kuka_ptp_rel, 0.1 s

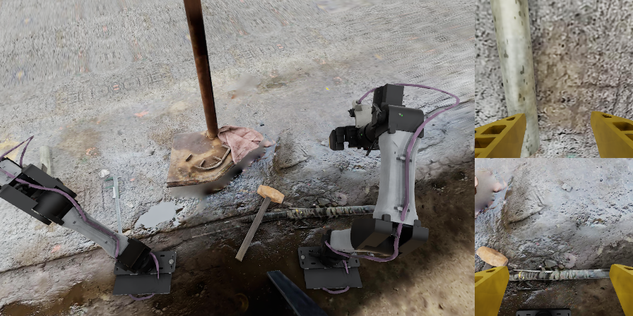R joints -14 76 96 -84 -5 -12, 266 -359 297, 44 -1 -90, -1 -100 1, 94. L joints 61 122 99 -59 10 36, 240 682 63, 21 4 -98, 40 -92 5, 59. Camera -190 -3 916, 56 -1 -83, -3 -100 -1

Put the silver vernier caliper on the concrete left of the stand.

L: PTP_REL {A1 -0.39, A2 -2.97, A3 -3.98, A4 0.68, A5 -0.24, A6 -0.22}
